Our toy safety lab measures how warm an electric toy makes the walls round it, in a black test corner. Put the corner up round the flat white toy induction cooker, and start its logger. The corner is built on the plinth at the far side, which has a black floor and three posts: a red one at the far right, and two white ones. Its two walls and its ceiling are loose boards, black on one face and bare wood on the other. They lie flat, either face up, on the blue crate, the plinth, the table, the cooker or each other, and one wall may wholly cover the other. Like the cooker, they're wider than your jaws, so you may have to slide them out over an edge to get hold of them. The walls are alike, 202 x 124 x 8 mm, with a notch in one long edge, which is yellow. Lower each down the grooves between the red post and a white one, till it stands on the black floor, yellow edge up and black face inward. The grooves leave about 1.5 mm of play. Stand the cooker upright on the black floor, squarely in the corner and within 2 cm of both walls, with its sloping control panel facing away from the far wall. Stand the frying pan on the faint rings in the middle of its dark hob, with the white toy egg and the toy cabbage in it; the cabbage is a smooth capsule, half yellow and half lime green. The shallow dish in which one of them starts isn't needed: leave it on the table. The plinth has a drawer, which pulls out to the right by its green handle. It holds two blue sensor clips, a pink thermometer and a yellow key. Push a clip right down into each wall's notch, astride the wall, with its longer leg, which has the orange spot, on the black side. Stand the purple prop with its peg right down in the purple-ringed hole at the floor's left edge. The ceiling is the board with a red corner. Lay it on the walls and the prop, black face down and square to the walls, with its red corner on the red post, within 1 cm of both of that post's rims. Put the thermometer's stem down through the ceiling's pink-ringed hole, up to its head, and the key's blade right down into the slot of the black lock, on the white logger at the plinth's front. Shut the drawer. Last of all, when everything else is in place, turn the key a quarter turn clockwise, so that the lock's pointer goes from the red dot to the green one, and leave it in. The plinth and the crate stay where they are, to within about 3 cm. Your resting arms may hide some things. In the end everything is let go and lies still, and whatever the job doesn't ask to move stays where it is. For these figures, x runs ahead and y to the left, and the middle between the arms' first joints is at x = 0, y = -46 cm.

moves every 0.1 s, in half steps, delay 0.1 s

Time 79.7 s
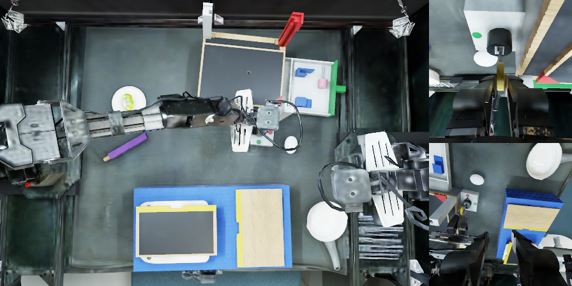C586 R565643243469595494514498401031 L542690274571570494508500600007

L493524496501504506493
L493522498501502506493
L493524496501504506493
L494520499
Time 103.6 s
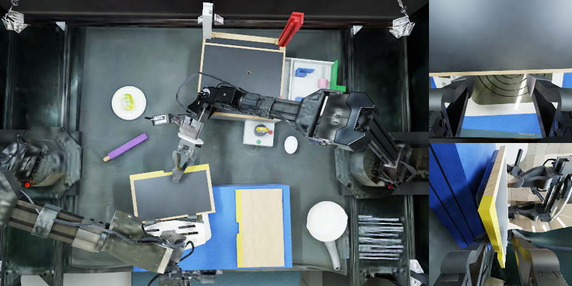C586 R480683238459514410494401488025 L481683214499600503599501510063

R500500500498500500481 L502422473497494497500
R500500500498500500492 L498412476492490494500
R500500500500500500492 L496406482490488492500
R500500500500500502492 L496432484492492494500
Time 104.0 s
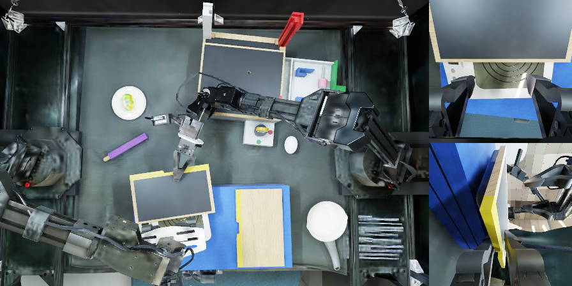C586 R480683238459513410494401488009 L481673212499600502599501514063

L494432491490484492500
L488424495485474489500
L493434496485478489500
L492438502483474490500
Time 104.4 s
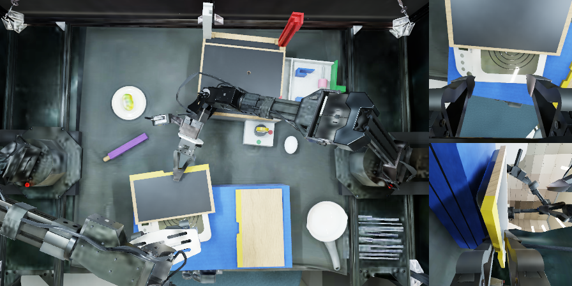C586 R480683238459513410495401488009 L479662211503600497597498524063

L491438504481468490500
L486434510479462489500
L482440510479462489500
R502486500494500501492 L481450515479460489500
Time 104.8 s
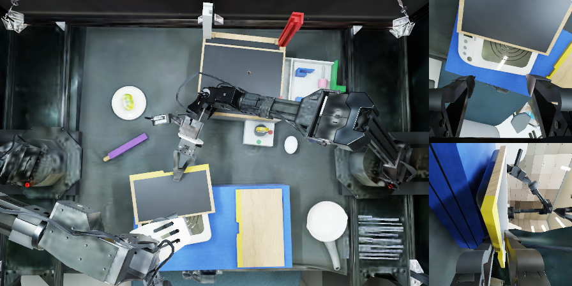C586 R480683238459513410495401488009 L478653213510599489591496540063

R502470500491500504492 L481458515481460490500
R502458500487500505492 L482462519481460490500
R500450500485500506492 L482466521482460492500
R500444502485502506493 L481470525480460493500
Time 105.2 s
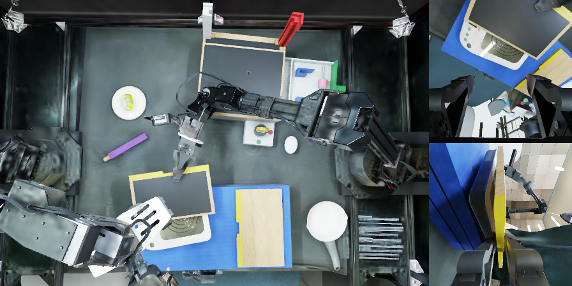C586 R480680237459508409497400493008 L475643217521596481577496564063

R500438500483500508493 L482474527482460492500
R500450502489500507493 L481478531482460492500
R502464501495500505493 L481482531482460494500
R500470502 L480488536484458494500
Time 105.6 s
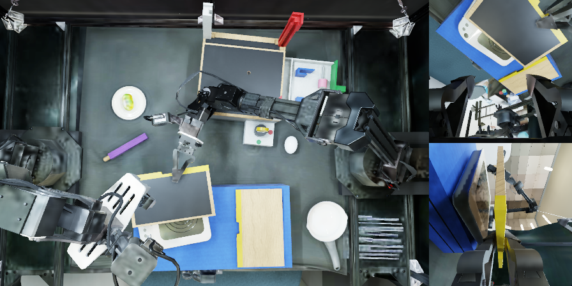C586 R480676237459501409498400500008 L471638224531592478559500581063

R500472502 L479494540486458493500
R500472502 L476498545488458493500
R500474502 L475502549488458495500
R500482502 L473510558491456496500
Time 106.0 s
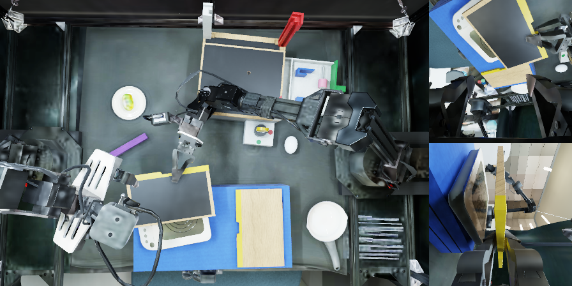C586 R480674237459501409499400500008 L467636231541589479539504592063

R500490502 L472516562495456495500
R500496502 L470522565499458496500
L470526563501464498500
L478524553502470500500
